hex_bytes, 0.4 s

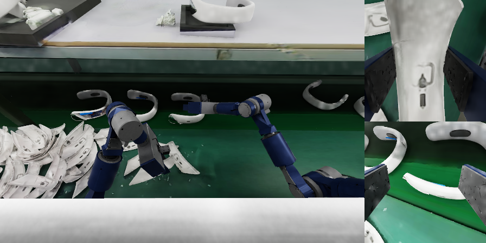R 48 541 515, -49 62 61, 87 37 32, 71. L -67 575 243, 29 96 -3, 30 -13 -94, 43. Base. Head 0 52. Camera 676, 0 78 62, 100 0 0

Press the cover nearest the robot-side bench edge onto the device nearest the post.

7C343C627C7D8028C33197DF594504563BD8679FFF800800800800800
